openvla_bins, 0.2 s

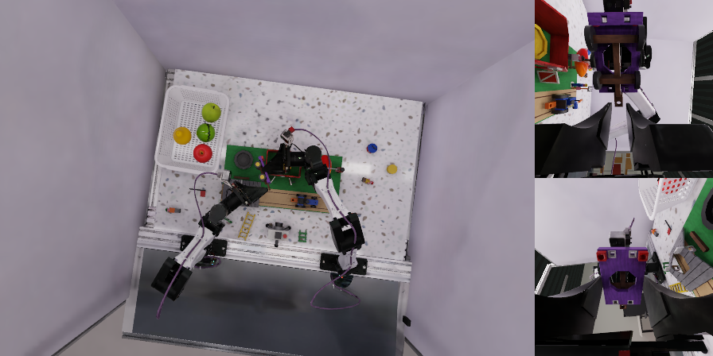R -4 -33 1225, -100 1 7, 7 12 99, 62. L -15 42 1217, 78 -63 3, -6 -12 -99, 25. Camera 1429, -1 -4 -100

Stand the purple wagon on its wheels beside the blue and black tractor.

128 128 130 128 129 129 149 123 132 125 130 129 128 70
